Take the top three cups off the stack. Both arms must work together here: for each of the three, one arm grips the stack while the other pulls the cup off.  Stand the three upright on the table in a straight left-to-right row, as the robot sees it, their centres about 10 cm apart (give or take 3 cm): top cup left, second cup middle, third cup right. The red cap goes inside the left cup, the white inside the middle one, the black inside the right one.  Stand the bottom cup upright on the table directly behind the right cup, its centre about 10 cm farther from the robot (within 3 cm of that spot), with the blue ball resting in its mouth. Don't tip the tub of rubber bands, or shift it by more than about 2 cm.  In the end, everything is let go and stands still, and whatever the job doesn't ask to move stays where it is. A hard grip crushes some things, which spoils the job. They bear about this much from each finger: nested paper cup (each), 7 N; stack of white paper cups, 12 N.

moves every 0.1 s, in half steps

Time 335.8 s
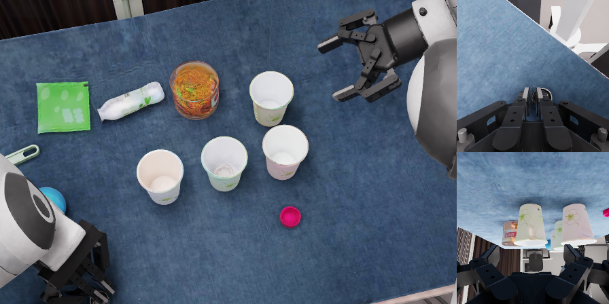C565 R542736393415550483519500402085e569625317 L456758311541587472444500417007e436604265

L500502500500500500491
hold
hold
L502478500
L503454503
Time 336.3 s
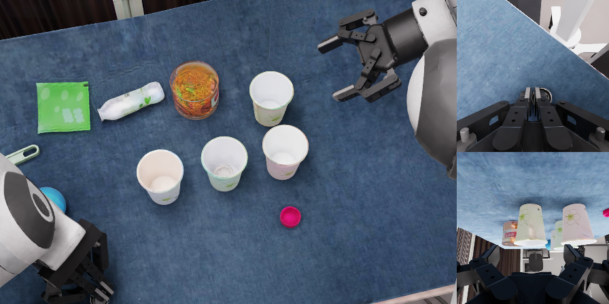C565 R542736393415550483519500402085e569625317 L456756311541587472444500417004e437604263

L530430523504498501496
L554428541505498503496
L580442555506498501496
L582452562506498501496
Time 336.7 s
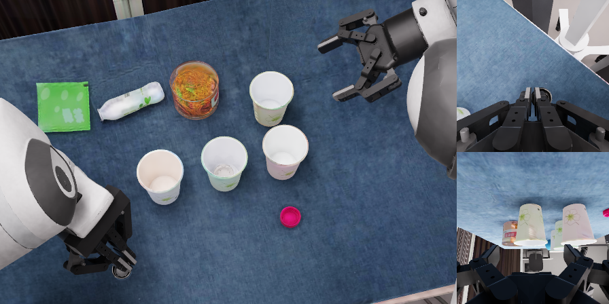C565 R542736393415550483519500402085e569625317 L468743321540588476445502416004e442600255

L579460565506496501496
L583464566506496501496
L585470567506498501496
L585472569508498502496
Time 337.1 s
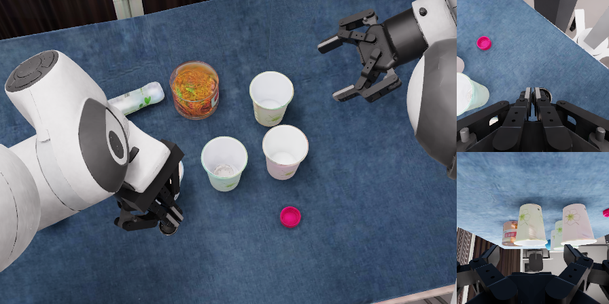C565 R542736393415550483519500402085e569625317 L486735335540590481447506416004e445601258

L585474569507498504496
L585476569505498503496
L585480569505498503496
L584482573505498503496
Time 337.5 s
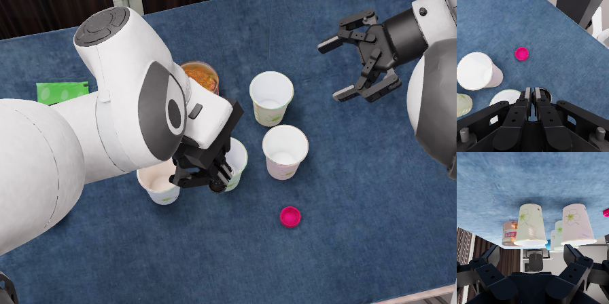C565 R542736393415550483519500402085e569625317 L504731349538592486448509415004e447605267

L584486571507498504496
L585488569506498501496
L573498560506498501496
L560504553503498503496
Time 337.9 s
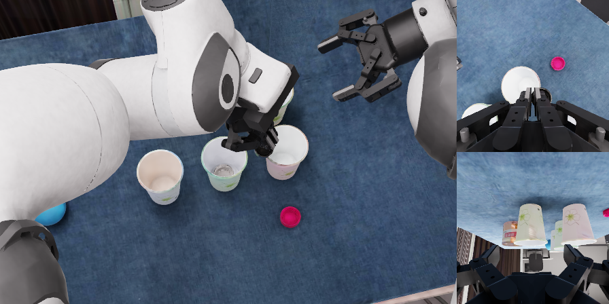C565 R542736393415550483519500402085e569625317 L520730362537593491449512415004e451611277

L537512535
L524514522504500501496
L506508508
L503498503
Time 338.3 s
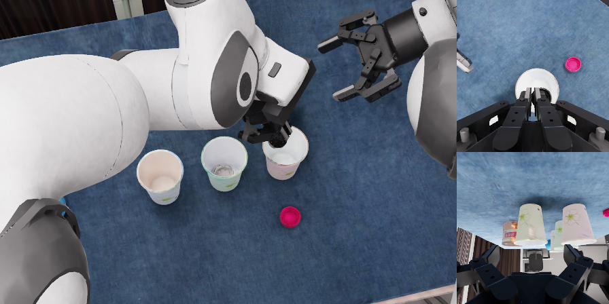C565 R542736393415550483519500402085e569625317 L525733366536593493449513415004e453615281

L500494498
L500494500
L500496500
L500496500
L500496498
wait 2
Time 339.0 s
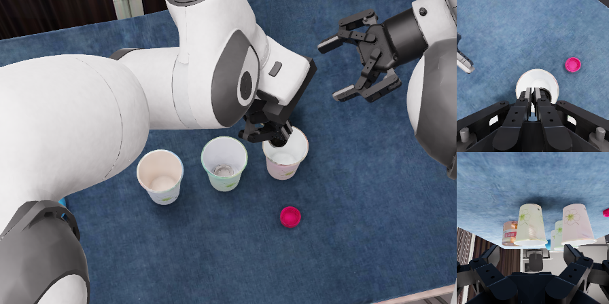C565 R542736393415550483519500402085e569625317 L525732366536593493449513415004e453615281

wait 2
L500514500
L500530500
L504544501
L506542501
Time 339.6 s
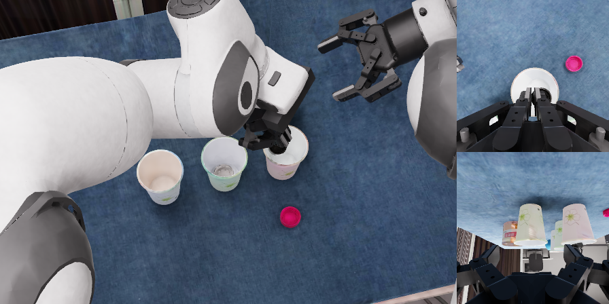C565 R542736393415550483519500402085e569625317 L525738365536593492449513415004e453617284

L505522503
L503516503
L505518503
L506524501
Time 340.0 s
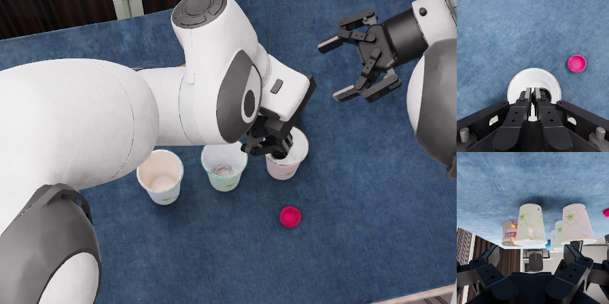C565 R542736393415550483519500402085e569625317 L526743365536593493449513415004e454619286

L505518503
L503508503
L503508503
L506514501
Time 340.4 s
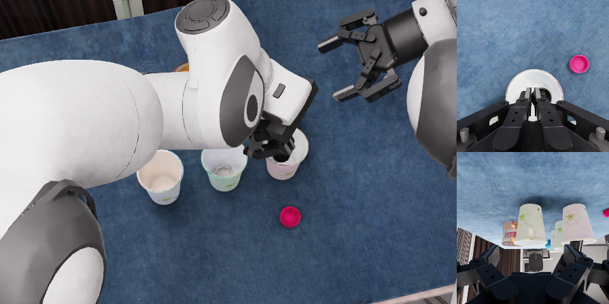C565 R542736393415550483519500402085e569625317 L527745365536593493449513415004e455620287

L506518501
L503512503
L502504502
hold
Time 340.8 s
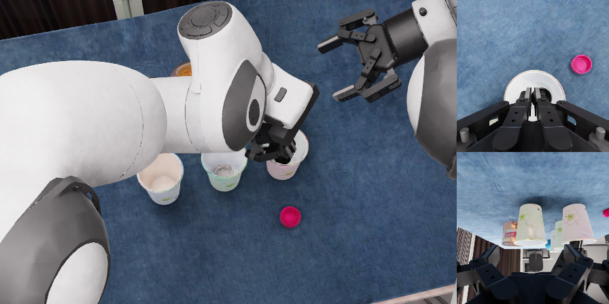C565 R542736393415550483519500402085e569625317 L527747365536593493449513415004e455621288

L500500502500500500514
L500500502500500500506
hold
hold
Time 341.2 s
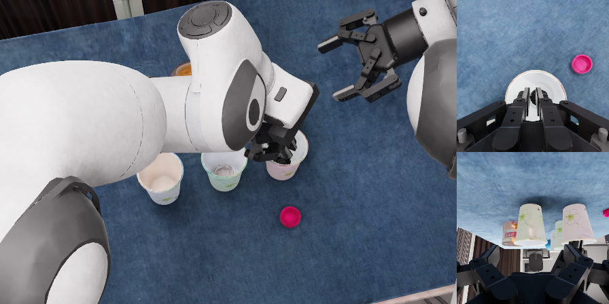C565 R542736393415550483519500402085e569625317 L527747365536593493449513415010e455621288

hold
hold
L493480503
L487460503
L485444501
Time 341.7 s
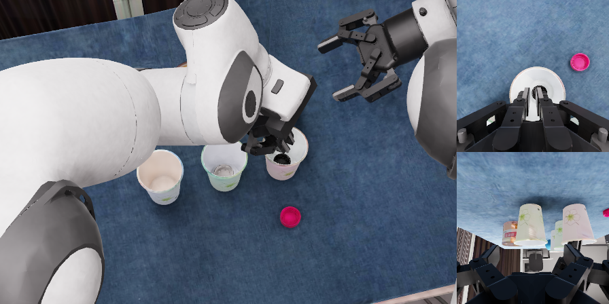C565 R542736393415550483519500402085e569625317 L526741366536593493449513415010e454619286

L488444497
L492468472495490497500
L491484451493482496500
L486500419492474492512
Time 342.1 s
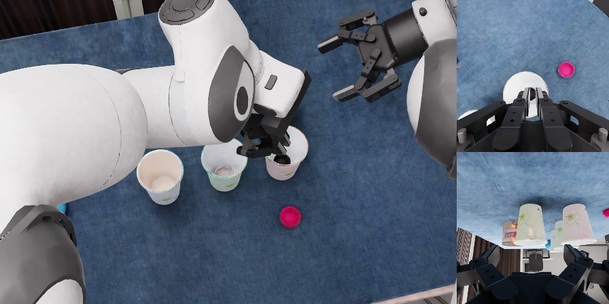C565 R542736393415550483519500402085e569625317 L524735360538592492457510410012e452613279

L485502404490466490512
L480520401488466489508
L481536414490468491500
L490550444492472492500
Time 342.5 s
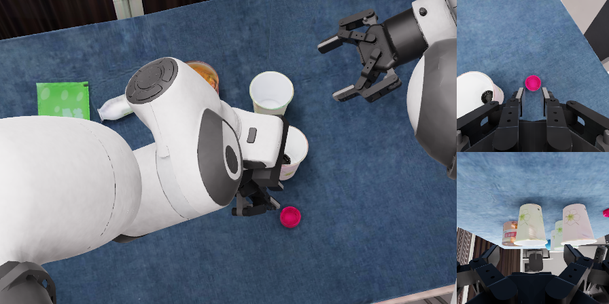C565 R542736393415550483519500402085e569625317 L520741341546589494481503402022e451608271

L493554466494476492500
L498544489495482493500
L498534498497488495500
L500514502
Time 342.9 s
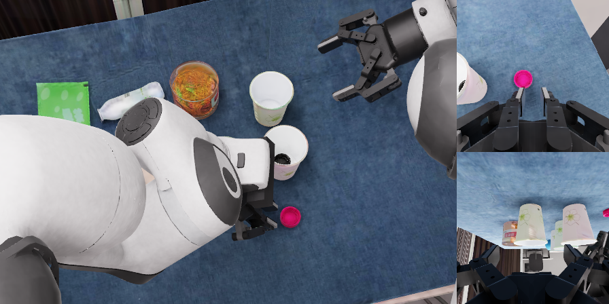C565 R542736393415550483519500402085e569625317 L519749338550587496493500400022e450610275

hold
hold
hold
hold
L523504497
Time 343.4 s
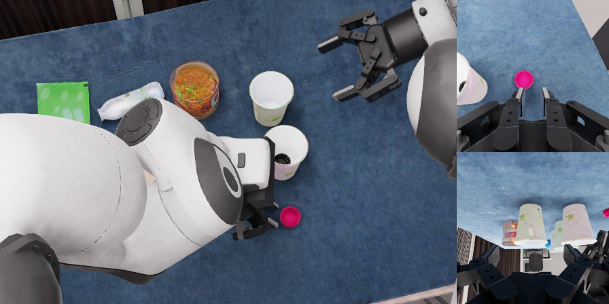C565 R542736393415550483519500402085e569625317 L520749338550587497493500400022e451611276

L542508497
L539510499
L522516503
L511520505
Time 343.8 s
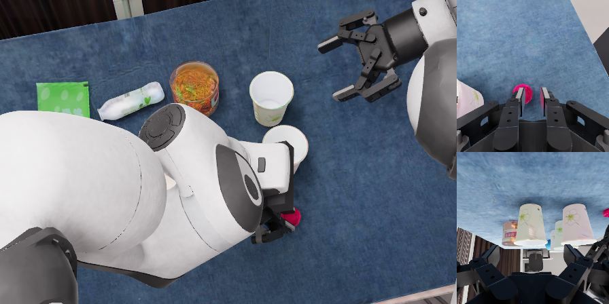C565 R542736393415550483519500402085e569625317 L526751338550587497493500400022e453613279

L518522502
L516518502
L506514501
L502514502
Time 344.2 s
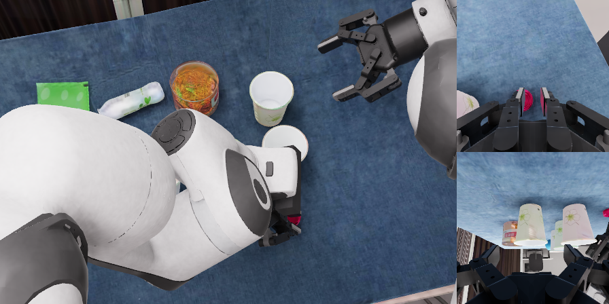C565 R542736393415550483519500402085e569625317 L529755337550587497494500400022e454616282

L500514502
L502514502
L502514502
L502512502
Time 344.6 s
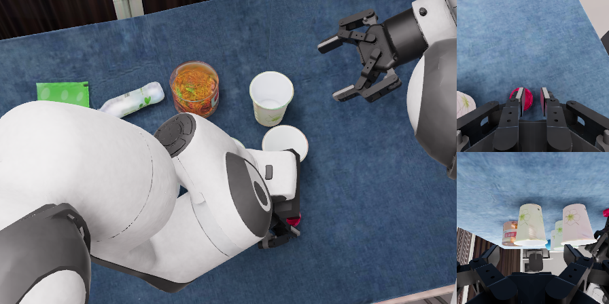C565 R542736393415550483519500402085e569625317 L529757337550587497493500400022e453617284

L502506502
hold
L500500500500500500478
L500500500500500500478
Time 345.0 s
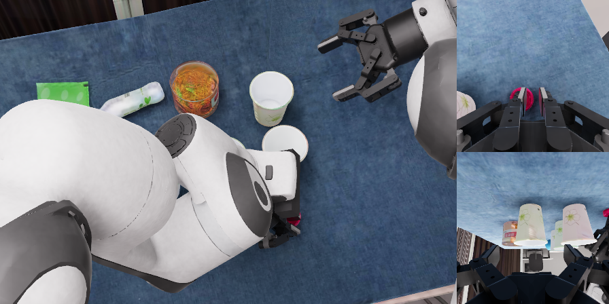C565 R542736393415550483519500402085e569625317 L529758338550587497494500400013e453618285

L500500500500500500482
L500500500500500500491
hold
hold
L500476500
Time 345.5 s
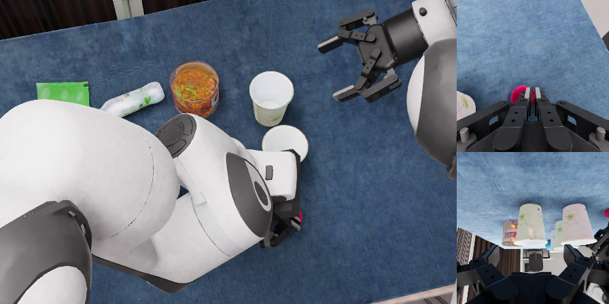C565 R542736393415550483519500402085e569625317 L529757338550587497494500400005e454617283

L498452500498500502496
L481420504495502505496
L463408508494502509496
L435416516494502509496
